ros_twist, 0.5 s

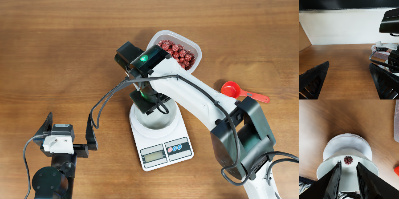R 311 37 77, -2 -2 -100, 58 -81 0, 29. L 244 240 171, 99 -1 -10, -2 -100 -2, 95. Camera 29 35 897, 34 1 -94, 0 -100 -1

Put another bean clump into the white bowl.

right_twist: {linear: {x: 0.076, y: -0.017, z: 0.118}, angular: {x: 0.17, y: -0.16, z: -0.25}}
right_gripper: {position: 0.038}
left_twist: {linear: {x: 0.000, y: 0.000, z: 0.000}, angular: {x: 0.00, y: 0.00, z: 0.00}}
left_gripper: {position: 0.095}
